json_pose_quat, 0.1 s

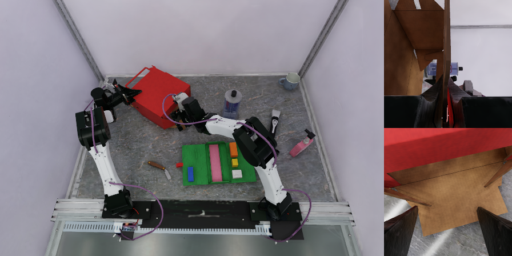R 428 79 51, 63 50 -60, 64 -77 3, 85. L 539 301 125, 66 -75 -1, -1 -2 100, 2. Camera -153 -5 970, 50 4 -87, 2 -100 -4
{"right": {"position": [0.428, 0.079, 0.051], "rotation": [0.139, -0.838, -0.310, -0.427], "gripper": 0.085}, "left": {"position": [0.539, 0.301, 0.125], "rotation": [0.655, 0.667, 0.246, 0.257], "gripper": 0.002}}

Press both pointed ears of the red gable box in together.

{"right": {"position": [0.441, 0.079, 0.051], "rotation": [0.135, -0.840, -0.297, -0.434], "gripper": 0.086}, "left": {"rotation": [0.655, 0.666, 0.246, 0.258], "gripper": 0.000}}
